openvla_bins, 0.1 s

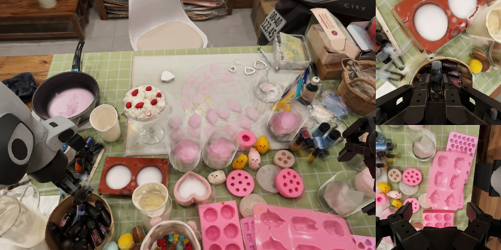R 285 97 440, 1 58 82, 9 81 -58, 85. L -262 163 620, 21 67 71, 77 34 -54, 16. Camera 721, 0 -54 -84

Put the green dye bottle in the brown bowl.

128 128 128 128 128 128 255 129 139 126 127 133 135 1
